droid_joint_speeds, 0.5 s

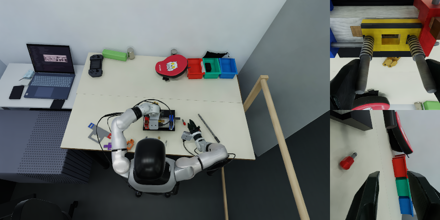R joints -56 -75 113 -2 10 -5 -51, 329 -201 79, 91 37 -18, 25 -16 95, 31. L joints -109 28 -106 25 1 -34 -62, 337 14 136, 26 1 -97, -2 100 0, 70. Camera -155 -40 1126, 48 0 -88, 3 -100 2

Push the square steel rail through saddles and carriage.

[-0.09, -0.30, 0.00, -0.04, 0.60, -0.31, 0.64, 0.00, 0.00, 0.00, 0.00, 0.00, 0.00, 0.00, 0.00, 0.65]
